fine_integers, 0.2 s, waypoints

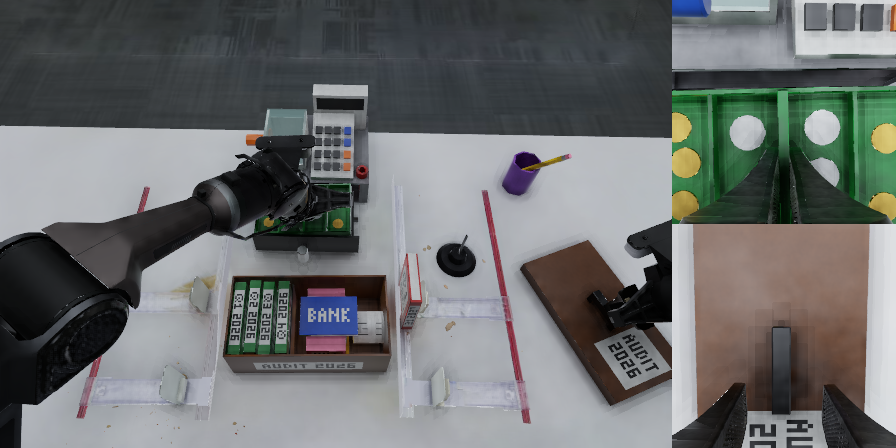R 269 -448 79, 26 10 -96, 36 -93 0, 40. L 442 13 72, 46 -9 -88, -4 -100 8, 5. Camera 13 -38 692, 54 0 -84, 0 -100 0
26911,-44758,7946,-30082,-5562,-4224,3996,44217,1340,7210,29687,-329,7313,488

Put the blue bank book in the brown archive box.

26906,-44754,7972,-30094,-5581,-4218,3954,44098,1665,6040,30470,-472,6085,0
